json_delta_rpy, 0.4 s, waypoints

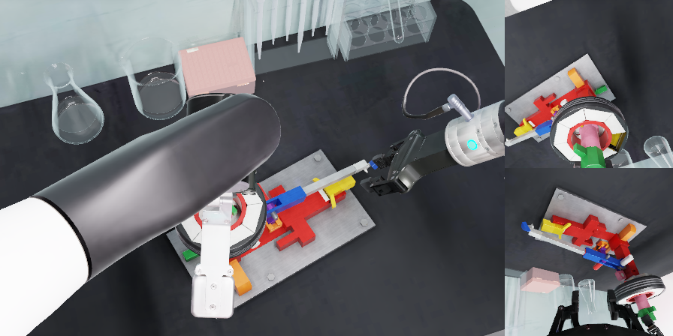R 457 -167 226, 24 52 -82, -75 64 18, 35. L 468 43 252, 25 -1 -97, 22 97 5, 30. Camera 93 86 1089, 42 -10 -90, -23 -97 0

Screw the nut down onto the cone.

{"right": {"rotation": {"roll": -0.1, "pitch": 0.0, "yaw": 0.1}, "grip": 0.49}, "left": {"position": {"x": -2.0, "y": -0.9, "z": -1.9}, "rotation": {"roll": -0.3, "pitch": 0.6, "yaw": -17.1}, "grip": 0.00}}
